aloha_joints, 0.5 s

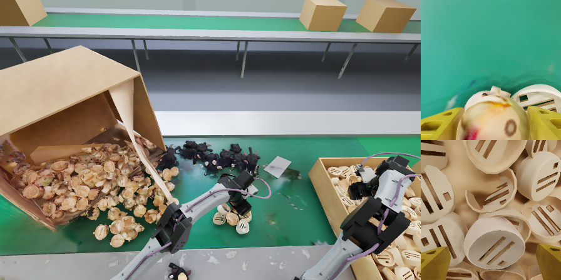R joints -49 127 120 -66 0 -45, 327 -677 157, 19 -23 -96, -9 -97 21, 72. L joints -51 157 144 -57 7 3, 357 -179 33, 13 -35 -93, -83 -55 10, 51. Camera -66 2 907, 69 -5 -72, -4 -100 3
[-0.894, 2.732, 2.509, -0.989, 0.121, 0.044, 0.54, -0.848, 2.218, 2.093, -1.148, 0.008, -0.786, 0.76]

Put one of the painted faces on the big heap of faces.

[-0.892, 2.286, 1.937, -0.911, 0.088, 0.054, 0.24, -0.723, 1.880, 1.756, -1.154, -0.007, -0.988, 0.76]
